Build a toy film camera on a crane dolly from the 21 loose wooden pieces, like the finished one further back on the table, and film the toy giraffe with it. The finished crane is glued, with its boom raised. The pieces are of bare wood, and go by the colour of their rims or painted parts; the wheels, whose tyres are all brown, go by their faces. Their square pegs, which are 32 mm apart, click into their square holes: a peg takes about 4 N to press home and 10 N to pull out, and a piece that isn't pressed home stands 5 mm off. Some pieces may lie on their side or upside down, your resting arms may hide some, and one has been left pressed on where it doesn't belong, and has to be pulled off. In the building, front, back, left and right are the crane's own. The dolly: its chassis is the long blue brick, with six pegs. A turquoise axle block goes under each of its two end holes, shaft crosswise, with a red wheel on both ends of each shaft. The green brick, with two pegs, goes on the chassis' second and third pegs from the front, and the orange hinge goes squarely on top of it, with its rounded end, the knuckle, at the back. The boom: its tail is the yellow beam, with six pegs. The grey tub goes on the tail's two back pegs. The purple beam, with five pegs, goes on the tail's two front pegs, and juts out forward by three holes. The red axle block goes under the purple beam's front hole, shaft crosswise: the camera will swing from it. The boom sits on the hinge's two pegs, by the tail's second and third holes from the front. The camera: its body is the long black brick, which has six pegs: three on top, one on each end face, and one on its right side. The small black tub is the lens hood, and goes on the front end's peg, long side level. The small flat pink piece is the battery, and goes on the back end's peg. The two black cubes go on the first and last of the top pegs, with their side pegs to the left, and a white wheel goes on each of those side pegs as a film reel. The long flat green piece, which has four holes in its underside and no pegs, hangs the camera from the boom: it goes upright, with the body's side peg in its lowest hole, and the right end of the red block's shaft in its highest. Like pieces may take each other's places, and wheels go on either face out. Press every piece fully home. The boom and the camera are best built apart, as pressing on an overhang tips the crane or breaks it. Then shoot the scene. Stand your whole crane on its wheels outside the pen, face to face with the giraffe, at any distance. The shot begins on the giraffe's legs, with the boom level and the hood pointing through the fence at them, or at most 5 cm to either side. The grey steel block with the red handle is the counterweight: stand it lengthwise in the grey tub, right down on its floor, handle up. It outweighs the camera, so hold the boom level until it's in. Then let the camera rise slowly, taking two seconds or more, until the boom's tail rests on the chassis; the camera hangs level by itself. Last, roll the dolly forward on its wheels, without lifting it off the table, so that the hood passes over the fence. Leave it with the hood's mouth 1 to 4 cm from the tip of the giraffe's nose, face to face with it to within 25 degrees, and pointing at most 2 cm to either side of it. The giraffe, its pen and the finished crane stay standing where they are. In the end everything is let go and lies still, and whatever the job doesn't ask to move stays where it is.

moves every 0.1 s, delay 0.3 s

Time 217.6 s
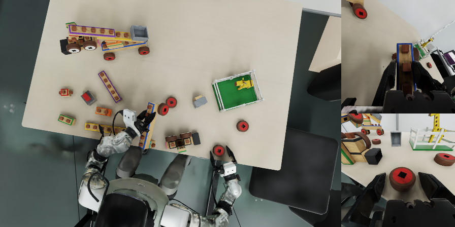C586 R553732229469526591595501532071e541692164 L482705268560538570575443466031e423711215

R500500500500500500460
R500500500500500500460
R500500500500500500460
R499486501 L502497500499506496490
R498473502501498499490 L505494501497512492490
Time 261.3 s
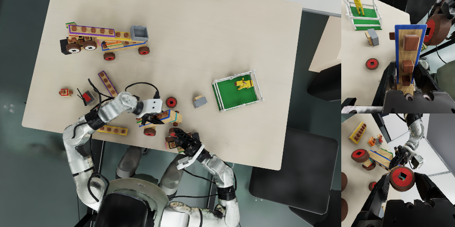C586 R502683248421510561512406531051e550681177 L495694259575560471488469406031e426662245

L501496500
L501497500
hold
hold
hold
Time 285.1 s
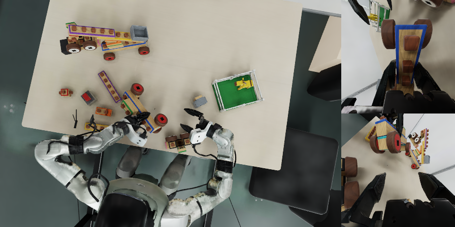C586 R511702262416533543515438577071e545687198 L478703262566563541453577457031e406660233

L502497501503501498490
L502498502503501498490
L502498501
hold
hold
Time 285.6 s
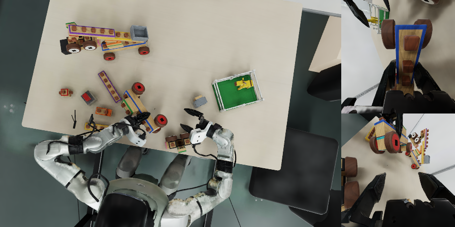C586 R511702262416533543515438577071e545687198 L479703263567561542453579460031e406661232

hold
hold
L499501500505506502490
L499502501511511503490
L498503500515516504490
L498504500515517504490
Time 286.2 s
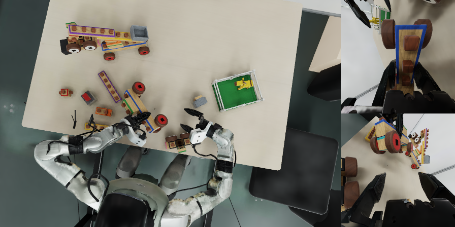C586 R511702262416533543515438577071e545687198 L479702263568560542453580462031e406661232

L498504500515518505490
L498504500514518505490
L497504500513518506490
L497504500513518506490
L498504500512519507490
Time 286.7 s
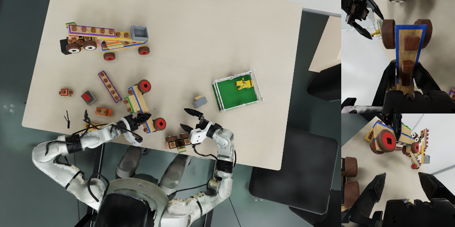C586 R511702262416533543515438577071e545687198 L479704263575555536442582494031e404661231

L498503501512519507490
L498503501511519508490
L498504501510519508490
L498504501510519508490
L498504501509518509490
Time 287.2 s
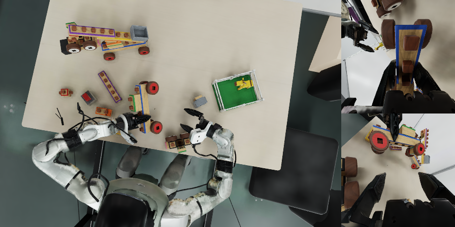C586 R511702262416533543515438577071e545687198 L478706262578558524438574526031e405660232

L497503502509517510490
L497503502508517510490
L497504502507517511490e511500509
L497504503507517512490e513500510
L499501504507517512490
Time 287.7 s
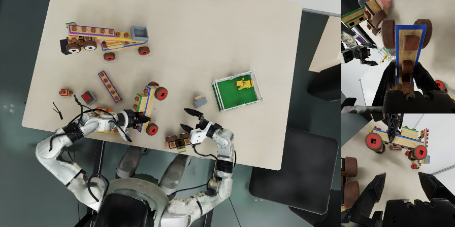C586 R511702262416533543515438577071e545687198 L477708262574566510440559555031e409659235

L498501504508516513490
L498501504507515514490
L497503504507514514490
L497504504506513516490
L496505504506513517490
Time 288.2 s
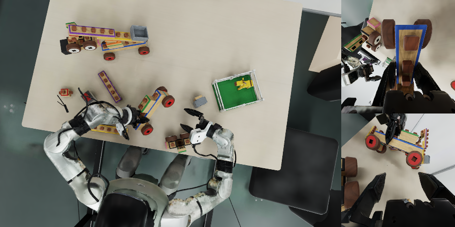C586 R511702262416533543515438577071e545687198 L476711262560580498448541575031e417658240

L497505504505512518490
L495505505506510518490
L495505506506509519490
L494505506506508520490
L495507506507507521490
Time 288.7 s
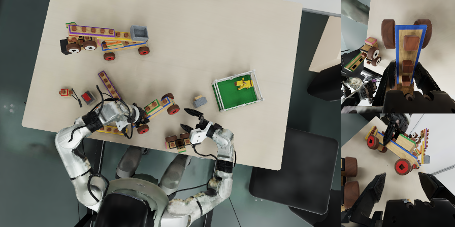C586 R511702262416533543515438577071e545687198 L475714261537592492459524588031e428655243

L493509507508505521490
L494510507507502515490
L495509508505500510490
L496507508504498505490
L497508505503499504490
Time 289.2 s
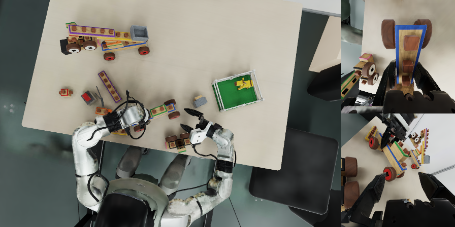C586 R511702262416533543515438577071e545687198 L475719261509600495467507594031e440654245

L497507506503499503490
L498507504502499503490
L498507505503499504490
L498505506503499503490
L498502505502499502490
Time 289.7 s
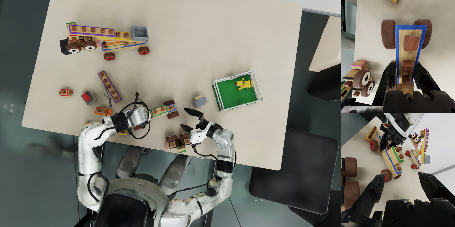C586 R511702262416533543515438577071e545687198 L474722262503600497467503594031e443656245

L497500505
L496500504
L496500504502499502490
L496500504
L497500504
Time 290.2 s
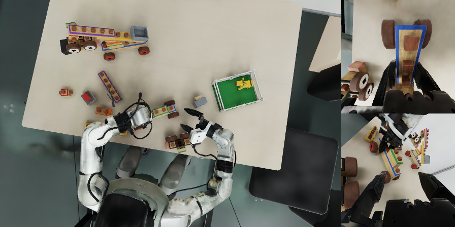C586 R511702262416533543515438577071e545687198 L474724262501600498467502594031e445657245

L497500503
L498500502
L498500501
hold
hold
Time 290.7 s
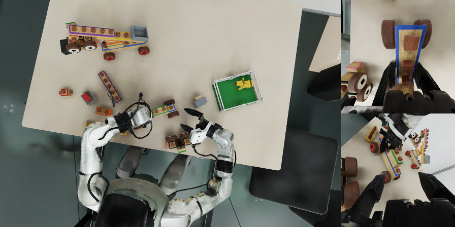C586 R511702262416533543515438577071e545687198 L474724263500600500467500594031e445656245

L499500500500500500521
L499500500500500500521
L500500500500500500518
L502500499
L502500499
L502500499
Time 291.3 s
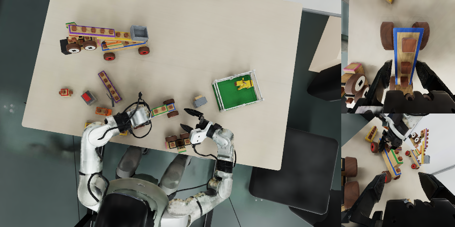C586 R511702262416533543515438577071e545687198 L473724264499600501466499594051e445656245

L502500499
L501486499500499499500
L501472500500498499500
L497467499501490500500
L493472498501483500500
L490479498501478500500
L491482498501477499500e493483494
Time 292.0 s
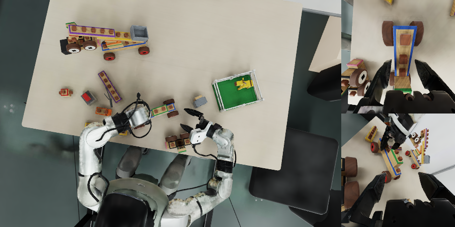C586 R511702262416533543515438577071e545687198 L473716264500600503464497593051e444652244

L490487498501477500500e494482493
L488491499501476500500
L486496499501476500500
L486497499501477500500
L485498499501477500500
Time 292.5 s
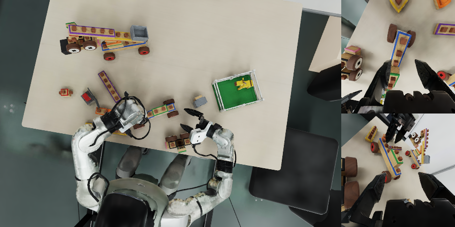C586 R511702262416533543515438577071e545687198 L469708265498600507436493576051e441645242

L485498499502476500500
L484499500502476500500
L484500499502476500500
L483501500501476500500e480501498
L483501500502476500500e478503499
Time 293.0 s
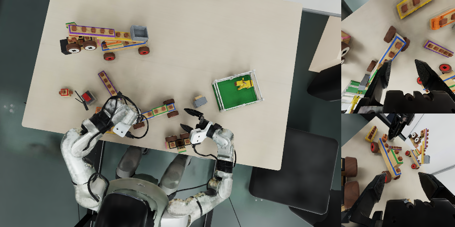C586 R511702262416533543515438577071e545687198 L463706265495599510414491550051e436641239

L485501500502477499500
L487500499502478500500
L485500501502477500500
L483501501502477500500e481505497
L483502501502477500500e479508498
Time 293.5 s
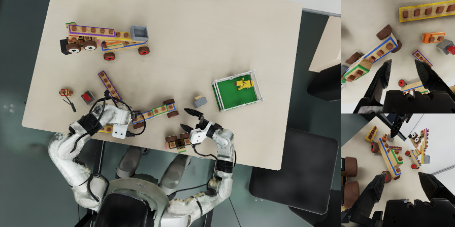C586 R511702262416533543515438577071e545687198 L455706266492599513402490518051e428640238

L485502500502477499500
L487501500503478500500
L485502500502477500500
L485503500502477500500
L485504501502477500500e488508498
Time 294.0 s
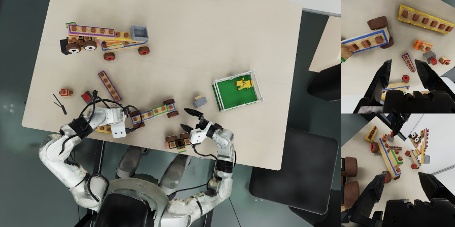C586 R511702262416533543515438577071e545687198 L448706267488598514402490483051e421642236

L485505500502477500500e488509499
L487504501503477500500
L488504502503478500500
L487506500502477500500
L486509500502477500500
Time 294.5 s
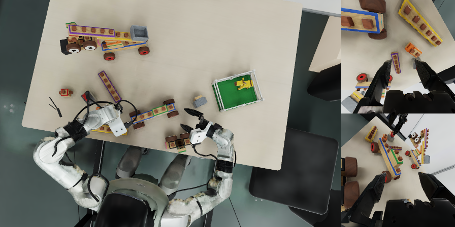C586 R511702262416533543515438577071e545687198 L441707267483598513414492450051e417643234

L487510499502477500500
L488512499502477500500
L489513499502477500500e498511505
L490515500502476500500e500512507
L493514501503477500500
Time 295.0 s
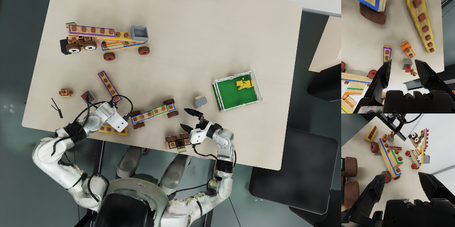C586 R511702262416533543515438577071e545687198 L436710268479597512435495424051e416645235

L494513502503477500500
L493514502503478500500
L495510501502485499500
L496509501502489499500
L498509501501493499500
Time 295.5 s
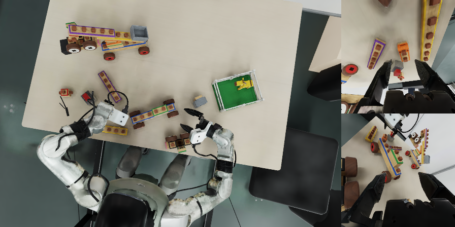C586 R511702262416533543515438577071e545687198 L432716268475597507464497407051e417649237

L497510501501493500500
L498508501501494500500
L498508500501494500500
L497509500500494500500
L498507500500496500500
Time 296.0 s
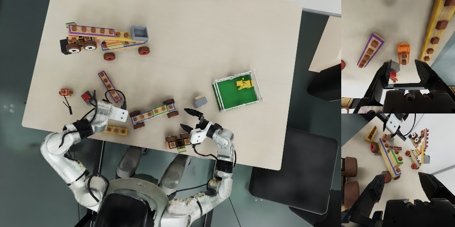C586 R511702262416533543515438577071e545687198 L431720268474596506476500403051e417651239

L499504501
hold
hold
L501502499
L501502499
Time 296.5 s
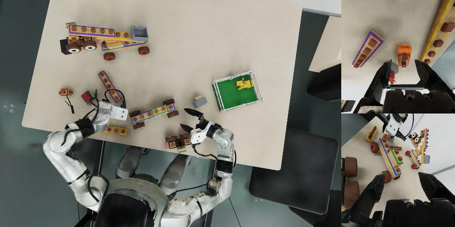C586 R511702262416533543515438577071e545687198 L430722269474596506481500402051e418652239

hold
hold
hold
L497508499
L495515499
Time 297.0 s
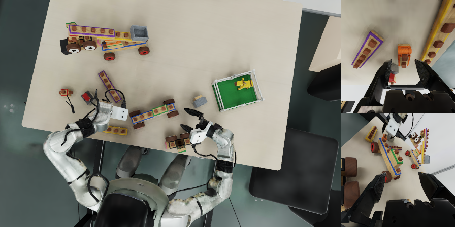C586 R511702262416533543515438577071e545687198 L430722269474596505481500402051e418653240

L494517500
L496514501
L498509501
L499507501
L499507501
L499508501
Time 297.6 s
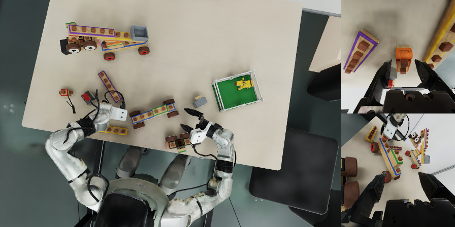C586 R511702262416533543515438577071e545687198 L428729268474596505481500402051e418656240

L499508501
L498508501
L498506501
L499503501
hold
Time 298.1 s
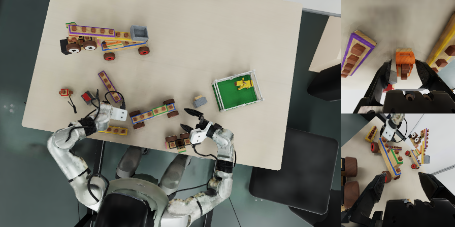C586 R511702262416533543515438577071e545687198 L427732268474596505481500402051e418658241

hold
hold
L500500500500499500460
L500500500500499500460
L500500500500499500463
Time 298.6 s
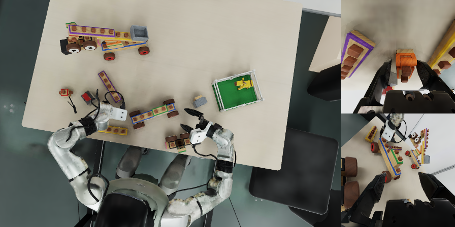C586 R511702262416533543515438577071e545687198 L427733268474596505481500402051e418659241

L500500499500500500470
L500500500500500500470
L500500500500500500470
L501486499500503500490
L502473499500505500490
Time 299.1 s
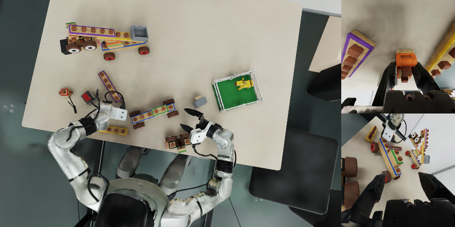C586 R511702262416533543515438577071e545687198 L427733269474596505482500402031e417657240

L504466498500513501490
L505468498499520502490
L506472498499524502490
L506475498499524502490
L506477498499525502490
L507477499500525502490
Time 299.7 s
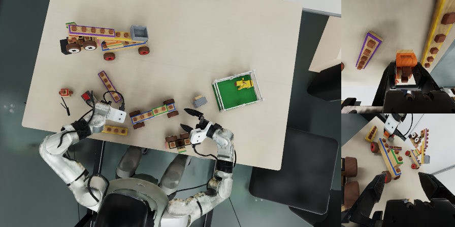C586 R511702262416533543515438577071e545687198 L429720269476597510464501407031e415651237

L507477499500525501490
L508478499500525501490e489498489
L510480499499525502490
L513480500500525502490
L515481501501525501490
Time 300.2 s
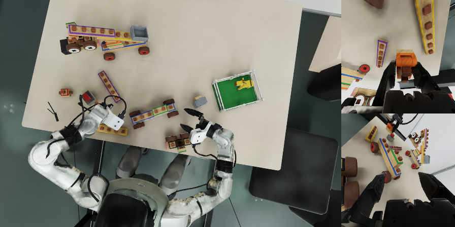C586 R511702262416533543515438577071e545687198 L431709268481597517436500424031e411646232

L514482502501524500490
L515484501501524501490
L516485501501524501490
L518487501501524501490
L520488501501524500490
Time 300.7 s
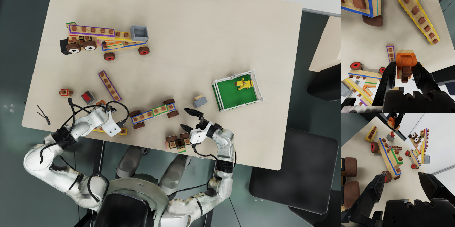C586 R511702262416533543515438577071e545687198 L437702268487597522413500451031e409645229

L521489502501524500490
L522490502501524500490
L522491502502524500490
L523492501501524500490
L523494501501524500490
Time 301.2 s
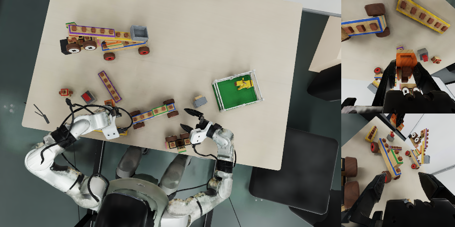C586 R511702262416533543515438577071e545687198 L445698268495597525401499484031e412644231

L524496500500524500490e511503510
L523497500501523500490e511505511
L525496501501523499490
L527494502502523499490
L526496502501523499490
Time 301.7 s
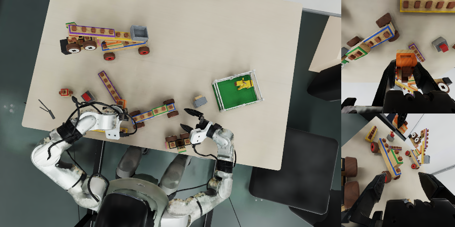C586 R511702262416533543515438577071e545687198 L455697267504597524402499519031e417643234

L525497501501523499490
L524497501501523500490
L524497501501523500490
L523497502501522500490
L523497502501522500490
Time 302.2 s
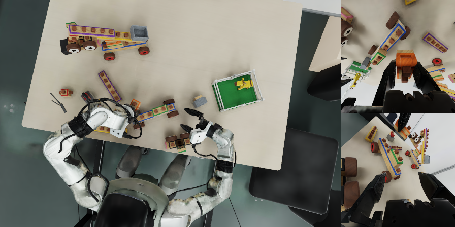C586 R511702262416533543515438577071e545687198 L466697268513597522415500552031e425644239

L523496502501522500490
L523496502501522500490
L522495503502522499490
L521495504502521499490
L518494505503519500490
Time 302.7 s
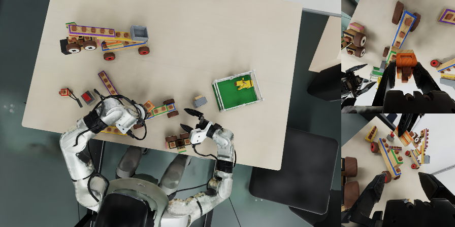C586 R511702262416533543515438577071e545687198 L477697267520597515438500578031e435647242

L512494507503513501490
L506500507503508501490
L504504505503506500490e502491497
L504506503503505500490e500492497
L504507501501504500490
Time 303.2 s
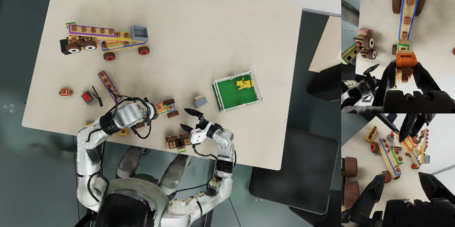C586 R511702262416533543515438577071e545687198 L485697267524597509459502591031e443651244

L504507500500504500490
L504506501501504500490
L503506502502504501490
L502504501502503501490e502495498
L501501502e502494497
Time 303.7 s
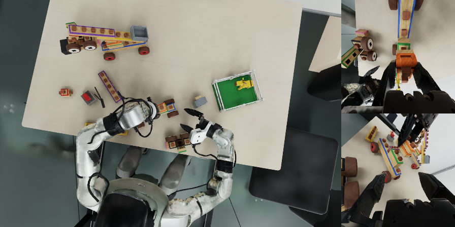C586 R511702262416533543515438577071e545687198 L487700268525596508465501594031e444649243

hold
hold
L500497501
L500497501
L500498500
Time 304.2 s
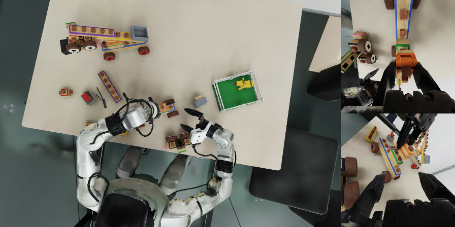C586 R511702262416533543515438577071e545687198 L487702268524597509467499595031e444649243

L500498500
hold
hold
hold
hold
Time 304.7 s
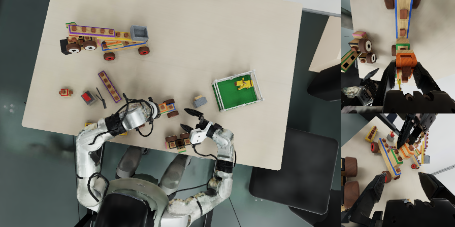C586 R511702262416533543515438577071e545687198 L487701268524597510468498595031e444649243

L500503500
L501506499499499500490
L502507499
L502507498
L502506499
L501506499
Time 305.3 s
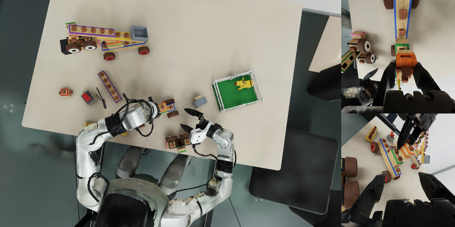C586 R511702262416533543515438577071e545687198 L487702268523597510467498594031e444649243

L500506498
L501505498
L500504498
L500504498e500497499
L500504497e500497499
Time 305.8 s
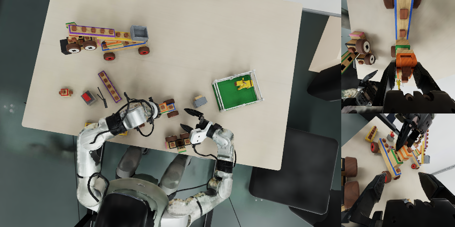C586 R511702262416533543515438577071e545687198 L487704269524596511467498594031e444650243

L500505498
L500504497
L500504498
L499504498
L499504498
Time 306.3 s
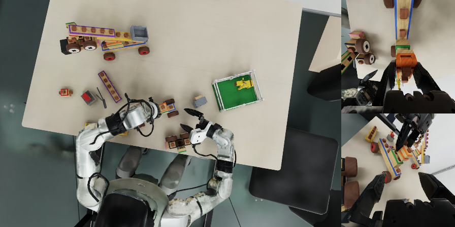C586 R511702262416533543515438577071e545687198 L487704269525596511467498594031e444649243

L499504498
L499504498
L499504498
L499500499500500500490
L500495501
L501496500
L502496500499500501490
L501497502
L501499502
L500499503
L500499503
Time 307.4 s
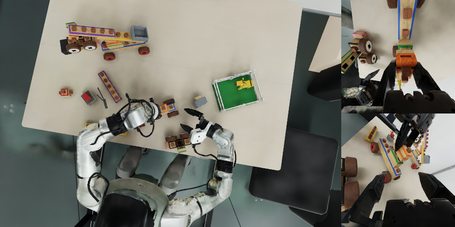C586 R511702262416533543515438577071e545687198 L488704267525597507468501595031e445649243

L500500503
L500501502
L500501503
L499502502
L498502501
L498501501
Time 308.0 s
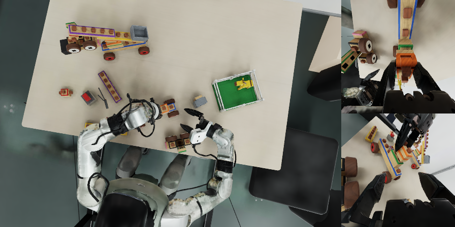C586 R511702262416533543515438577071e545687198 L488704268525597508468500595031e445649243

L498501501
L498502501
L498501501
L498501502
L498501501
L498501501
L498501501
L498501501
